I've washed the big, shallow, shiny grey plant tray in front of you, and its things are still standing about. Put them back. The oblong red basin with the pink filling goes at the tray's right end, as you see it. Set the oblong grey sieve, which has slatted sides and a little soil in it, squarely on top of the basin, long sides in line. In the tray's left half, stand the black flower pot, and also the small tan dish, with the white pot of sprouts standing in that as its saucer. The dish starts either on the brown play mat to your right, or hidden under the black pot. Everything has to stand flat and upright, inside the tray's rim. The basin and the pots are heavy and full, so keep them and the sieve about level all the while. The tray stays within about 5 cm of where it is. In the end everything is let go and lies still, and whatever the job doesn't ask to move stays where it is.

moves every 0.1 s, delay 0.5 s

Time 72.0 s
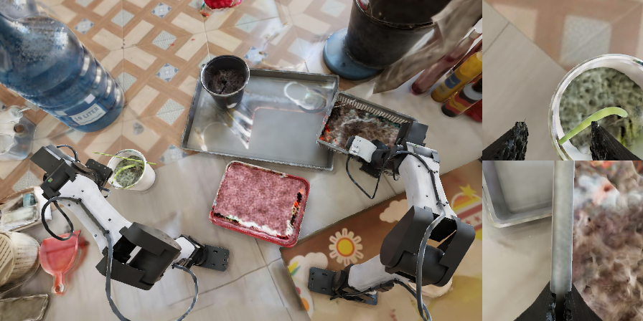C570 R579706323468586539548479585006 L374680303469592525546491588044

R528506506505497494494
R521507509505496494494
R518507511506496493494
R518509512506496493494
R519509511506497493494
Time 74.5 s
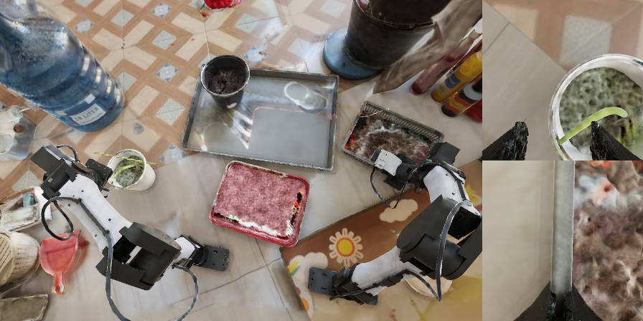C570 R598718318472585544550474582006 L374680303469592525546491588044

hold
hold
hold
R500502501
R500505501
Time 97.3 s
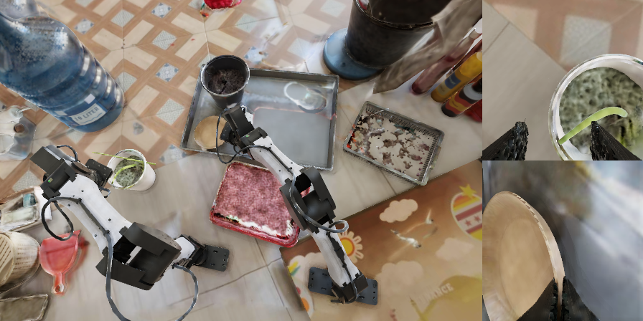C570 R466715357453575547578560482004 L374680303469592525546491588044

R502502500
hold
hold
hold
hold
R500502499500500502496
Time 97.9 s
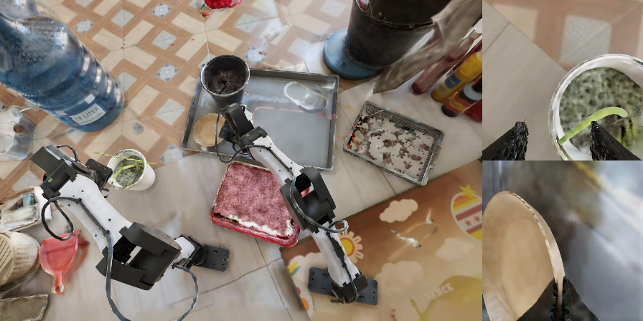C570 R465714357452574548577561482004 L374680303469592525546491588044

R499504500500500503496
R498506500499499505496
R499510498498499506496
R500516497497499506496
R501520496496499505496
R502521497496499504496
R502520496497499503496
R503519495497499502496
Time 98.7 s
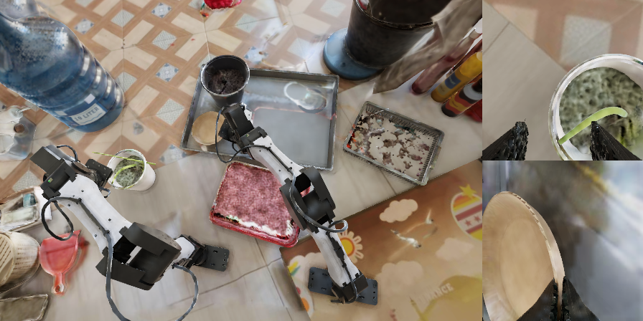C570 R464713359450571550575564483004 L374680303469592525546491588044

R503517495497499501496
R503515496
R503513496
R503513495
R503508495498499501522
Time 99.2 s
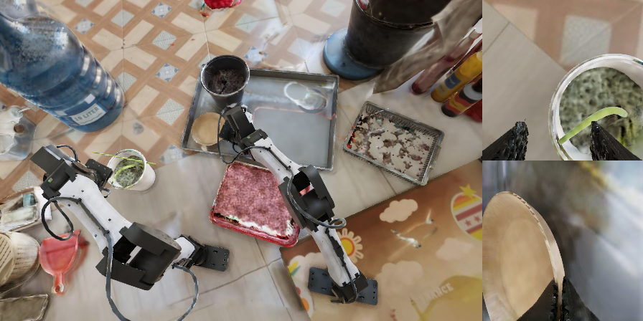C570 R464717359448570549572567482004 L374680303469592525546491588044

R504505495498499501522
R504506495497499501516
R504506494497499500500
R504506494497499500500
R504506494497499500500
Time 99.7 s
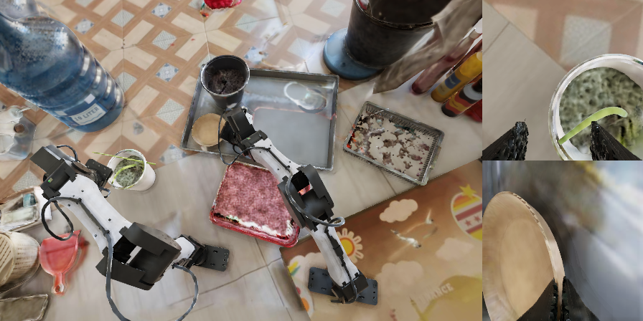C570 R463718359448569549572567482009 L374680303469592525546491588044

R504506494497499500500
R504506494497499500500
R504505495
R503503497
R502499498
R501499499
R500498499
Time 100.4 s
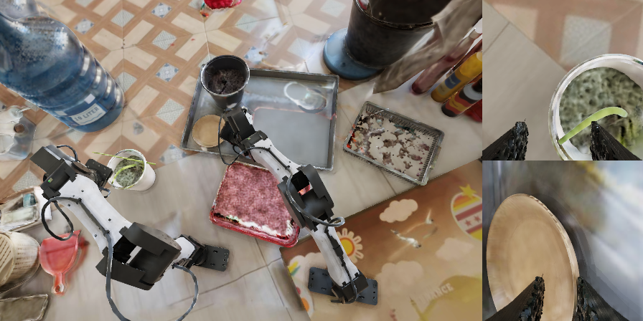C570 R463719359447570548572567482025 L374680303469592525546491588044

R500497500
R500496500
R500496500
R500497500
R500497500
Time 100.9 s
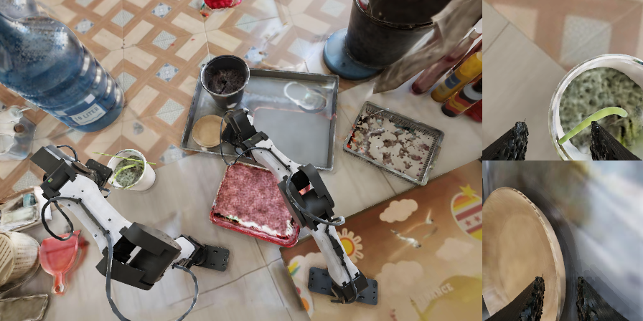C570 R464721358447571547572567481025 L374680303469592525546491588044

R500497500
R500497500
R500497500
R500497500
R500497500
R500497500
R500497500
R500497500
R500497500
R504489499 L500509500
R509482498 L500519499
R510469495 L500527500
R510459494 L498528502
R507461494 L495521504502500503500
R512469484499499499506 L494518506503500504500
R518479475497498497506 L494518507503500504500
R523485469496498496500 L495519507503500504500
R526491467496498495510 L495517507503500504500
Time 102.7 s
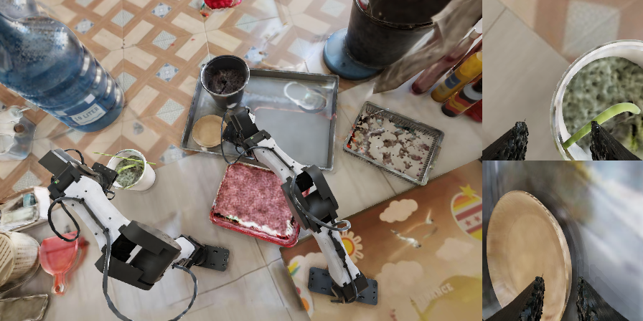C570 R467712357447570548571567480025 L376688301472593523546492588044

R527496466497498495510 L495515508503500503500
R528500464497498494505 L494514508502499503500
R520504475498498495500 L495511507502499503500
R520502477499498495509 L496509505
R522502475499498494509 L497507504
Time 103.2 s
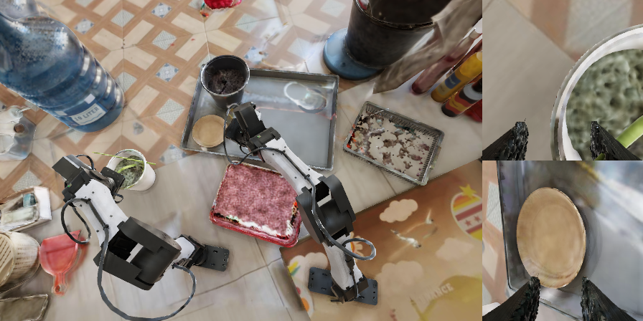C570 R473700349448572547572566479035 L376697301472593523546492588044

R529503467498498493505 L497505504
R521501477499498495500 L498505504
R522500477499498495509 L498505503
R524503475499498494509 L499506502
R530506466497498493500 L499505501
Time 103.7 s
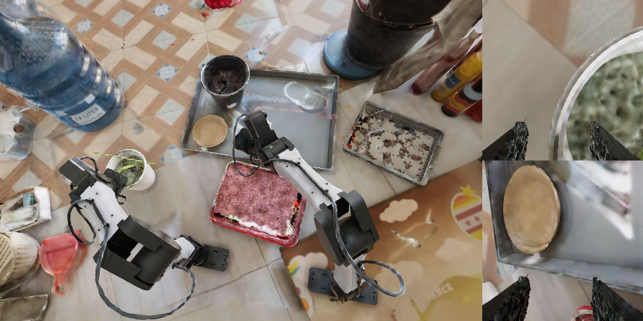C570 R482698336451576543575562476049 L376699302469592525546491588044

R522505475498498494500 L499504500
R522503476498499494509 L499502500
R524505473498498493509
R531508465496499491500
R525507475497499492500
